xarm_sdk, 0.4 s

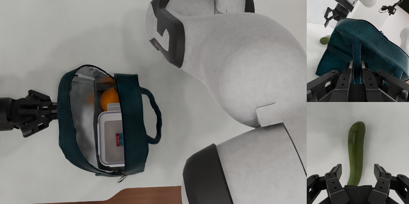R 515 -158 84, 0 1 -100, 98 22 0, 63. L 338 175 108, 2 -100 -4, -83 -4 55, 12. Camera 142 -23 1010, 22 -1 -97, -5 -100 0
right.set_servo_cartesian([515.3, -158.5, 84.4, 179.8, -0.6, 102.6])
right.set_gripper_position(627)
left.set_servo_cartesian([337.7, 175.0, 107.9, 94.1, -56.6, -2.1])
left.set_gripper_position(124)

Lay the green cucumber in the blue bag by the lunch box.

right.set_servo_cartesian([510.2, -156.7, 35.6, 179.9, -0.1, 103.9])
right.set_gripper_position(625)
left.set_servo_cartesian([337.8, 175.1, 108.0, 94.1, -56.6, -2.2])
left.set_gripper_position(0)
